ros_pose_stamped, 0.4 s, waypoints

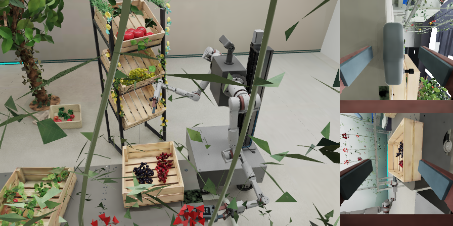R 540 -85 279, 25 91 -33, 0 -34 -94, 77. L 212 713 19, 98 18 0, 0 0 100, 77. Camera 582 1624 1419, -8 -82 -56, -99 10 0
right_pose: {position: {x: 0.5400, y: -0.0854, z: 0.2792}, orientation: {x: -0.812, y: 0.072, z: -0.104, w: 0.570}}
right_gripper: {position: 0.0770}
left_pose: {position: {x: 0.2117, y: 0.7134, z: 0.0192}, orientation: {x: 0.455, y: 0.542, z: 0.542, w: 0.453}}
left_gripper: {position: 0.0766}

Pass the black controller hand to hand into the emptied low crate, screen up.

right_gripper: {position: 0.0779}
left_pose: {position: {x: 0.2240, y: 0.7153, z: 0.0193}, orientation: {x: 0.456, y: 0.543, z: 0.541, w: 0.453}}
left_gripper: {position: 0.0781}
